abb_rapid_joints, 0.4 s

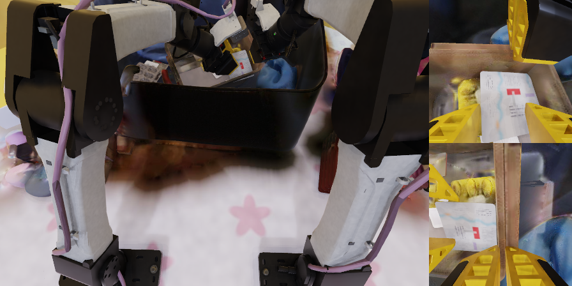R joints 4 123 105 -49 -17 -18, 499 -117 115, 34 31 -89, 46 -88 -13, 4. L joints -16 129 102 -27 38 47, 502 -46 110, 27 -71 -65, -95 -29 -8, 44. Camera 39 -18 530, 44 3 -90, 2 -100 -2
T_ROB_R: MoveAbsJ [4.2,123.5,104.6,-49.0,-16.8,-18.4], vmax, fine, tool0;
T_ROB_R: g_MoveTo 3.8;
T_ROB_L: MoveAbsJ [-15.7,129.0,101.5,-27.3,37.8,46.9], vmax, fine, tool0;
T_ROB_L: g_MoveTo 44.4;

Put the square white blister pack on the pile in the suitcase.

T_ROB_R: g_MoveTo 0.0;
T_ROB_L: MoveAbsJ [-14.5,129.3,99.1,-24.0,48.2,26.1], vmax, fine, tool0;
T_ROB_L: g_MoveTo 44.2;
